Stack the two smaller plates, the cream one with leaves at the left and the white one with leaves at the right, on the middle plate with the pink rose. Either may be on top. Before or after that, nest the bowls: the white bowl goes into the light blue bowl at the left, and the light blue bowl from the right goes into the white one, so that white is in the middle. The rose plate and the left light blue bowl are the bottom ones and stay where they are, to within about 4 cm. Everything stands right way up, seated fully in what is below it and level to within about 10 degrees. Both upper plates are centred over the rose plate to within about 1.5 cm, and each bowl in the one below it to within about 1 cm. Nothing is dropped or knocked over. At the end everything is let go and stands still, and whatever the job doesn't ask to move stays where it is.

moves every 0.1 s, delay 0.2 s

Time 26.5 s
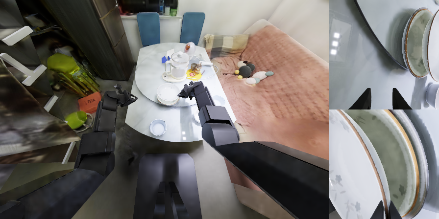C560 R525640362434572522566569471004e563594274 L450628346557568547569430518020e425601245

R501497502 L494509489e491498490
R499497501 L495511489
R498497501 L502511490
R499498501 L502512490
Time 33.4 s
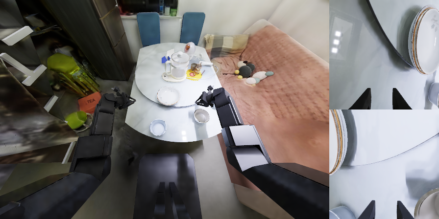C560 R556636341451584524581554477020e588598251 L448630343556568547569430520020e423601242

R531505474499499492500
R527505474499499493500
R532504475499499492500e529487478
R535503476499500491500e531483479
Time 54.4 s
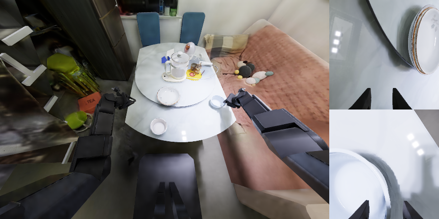C560 R620653353495592540581527448032e613576265 L448630343556568547569430520020e423601242

R499504498
R500503498
R499502498
R499502498
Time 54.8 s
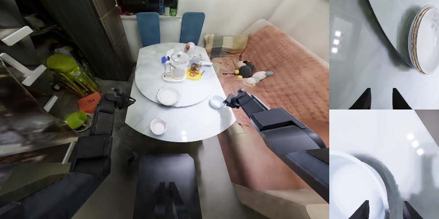C560 R620654354495592539581527448032e612576266 L448630343556568547569430520020e423601242

R498502499
hold
hold
hold
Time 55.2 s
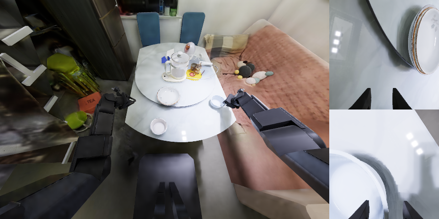C560 R620655353495592539581526448032e612576266 L448630343556568547569430520020e423601242

hold
R500501500500500500468
R499502501500500500468
R500501501500500500484
hold
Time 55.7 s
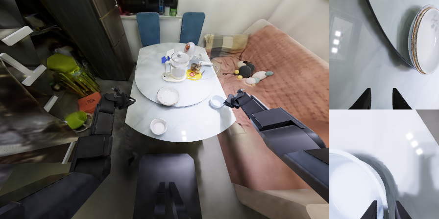C560 R620655353495592539581526448010e612576266 L448630343556568547569430520020e423601242

R500490499
R500479499
R498468502
R502465499
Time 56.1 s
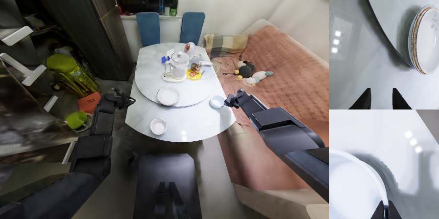C560 R619654354495593537581526447003e612575266 L448630343556568547569430520020e423601242

R501465495
R496465495
R492465496503498500497
R491465496503498500497
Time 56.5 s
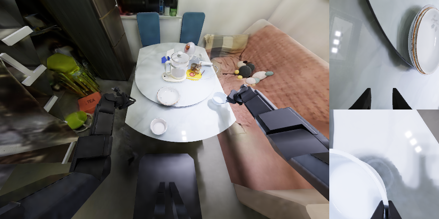C560 R618642353495593537581525447003e615574262 L448630343556568547569430520020e423601242

R497476497
R502488498
R505496496
R506498495
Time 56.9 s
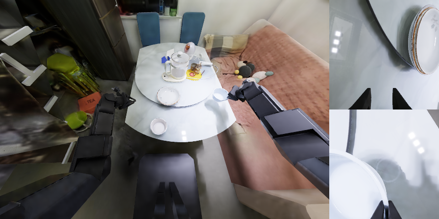C560 R613633353494592539582527449003e618573259 L448630343556568547569430520020e423601242

R506498495
R506497495
R505497497
R502497499
hold
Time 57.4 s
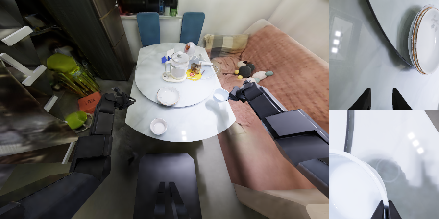C560 R615633352495592539582526449003e619573258 L448630343556568547569430520020e423601242

hold
hold
hold
hold
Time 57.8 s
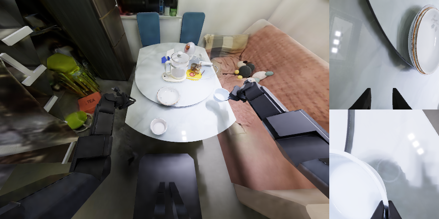C560 R615632352495592539582526449003e619573258 L448630343556568547569430520020e423601242

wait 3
R488500496500497500497
R477500492499494500497
R467500490500492500497
R463500490500491500497
R460502488500490500497
R458502489500489500497
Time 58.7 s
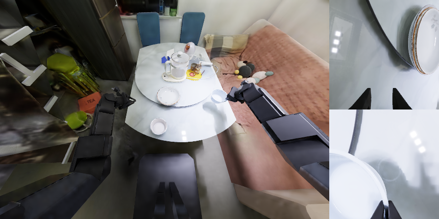C560 R609632349492592539584527453003e619574255 L448630343556568547569430520020e423601242

R458502488500489500497
R457502489500490500497
R454503489500490501497
R452503489500489501497
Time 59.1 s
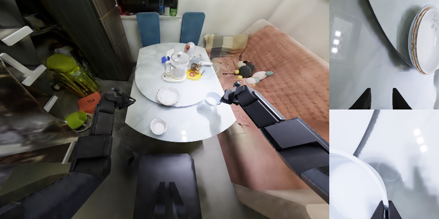C560 R597631344489592537589526463003e619576253 L448630343556568547569430520020e423601242

R453503488500489501497
R455503487500490501497e487514498
R455503487500490501497e485514499
R451503487500490503497
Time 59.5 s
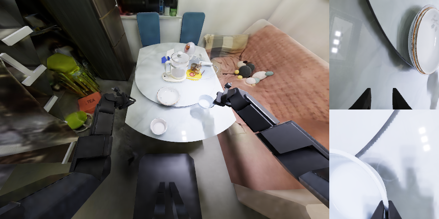C560 R582631339485592536594525475003e617579252 L448630343556568547569430520020e423601242

R454501488500490501497
R456501488500490501497
R454502487500490502497
R455502486500490501497
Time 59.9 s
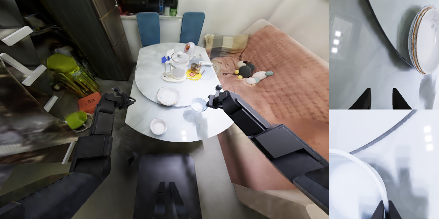C560 R568632334480592533596525486003e613582251 L448630343556568547569430520020e423601242

R454502486499490501497
R454502486499490501497
R454500488501490502497
R455498489501490502497
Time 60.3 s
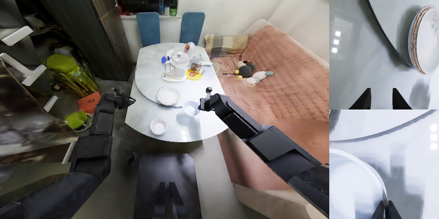C560 R554632329477593530597525497003e610585253 L448630343556568547569430520020e423601242

R456498489500490501497
R454498489500490501497
R454497490501490501497e478511509
R455494492502490502497e478510510
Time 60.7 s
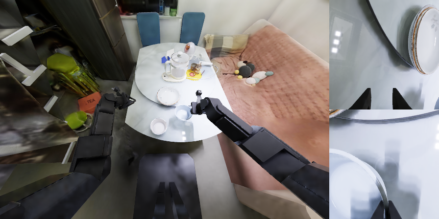C560 R541634323474593525596525508003e605588255 L448630343556568547569430520020e423601242

R455494492502490502497
R456496491501489501497
R455495493501489502497
R456495495502490501497
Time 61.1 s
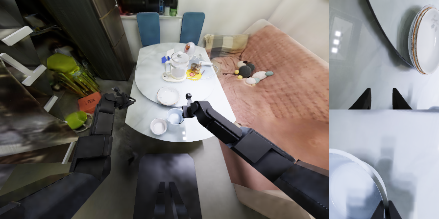C560 R527634318470593522595526519003e598591257 L448630343556568547569430520020e423601242

R472497498502494500497
R474499498501495501497
R476501499501494500497
R471501497501493500497
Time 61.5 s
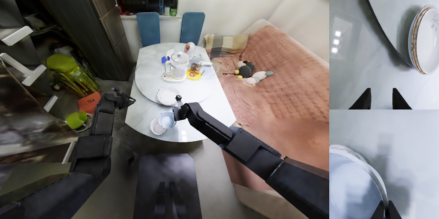C560 R515634314467592519592527529003e592593260 L448630343556568547569430520020e423601242

R479500501501496500497
R484501502501497500497
R486502503501497499497e492497513
R483501502501497499497e491497514
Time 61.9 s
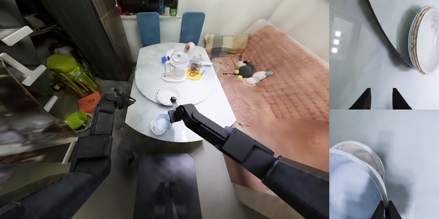C560 R508634311465592517590528534003e588594261 L448630343556568547569430520020e423601242

R484499503501497500497
R485499502501497500497
R486501501500497500497
R485501501501497500497
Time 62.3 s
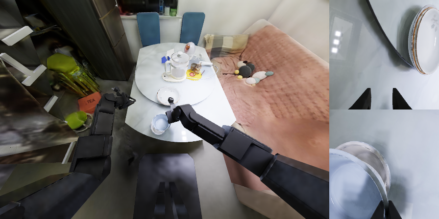C560 R505635311465592517589527537003e587594263 L448630343556568547569430520020e423601242

R486500502
R489499503
R492499504
R494499505
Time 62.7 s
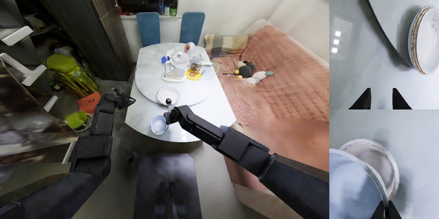C560 R502636309464592515588527539003e585594263 L448630343556568547569430520020e423601242

R494499505
R495499504
R497499502
hold
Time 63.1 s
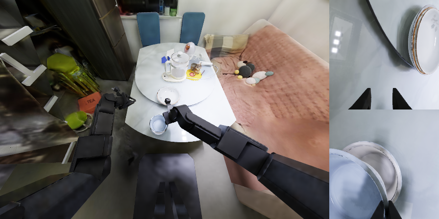C560 R501636310465592516588527539003e584594264 L448630343556568547569430520020e423601242

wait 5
R500508501
R500516503
R502523501
R502523498
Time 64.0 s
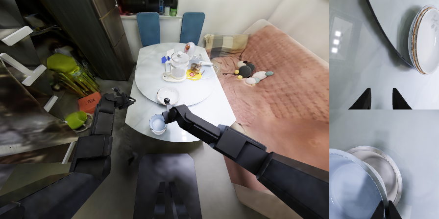C560 R500637312464592518588526540003e583594265 L448630343556568547569430520020e423601242

R502520496497500500497
R501513494497500500497
R501512494
R499512494
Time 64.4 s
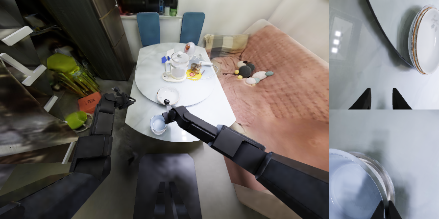C560 R501643314465592518588525541003e583594265 L448630343556568547569430520020e423601242

R500513492
R501514491497500500497
R501514490497500500497
R501515491497501500497
